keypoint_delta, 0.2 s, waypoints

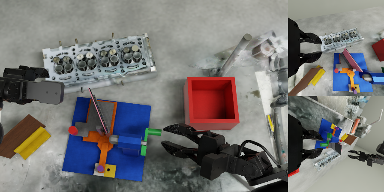R 66 841 163, -80 48 37, 12 -47 87, 33. L -285 795 304, 11 91 39, -11 40 -91, 33. Camera 993, 0 95 32, 100 0 0

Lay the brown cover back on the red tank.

R500500500499503495500499503 L447494456524497495490509488
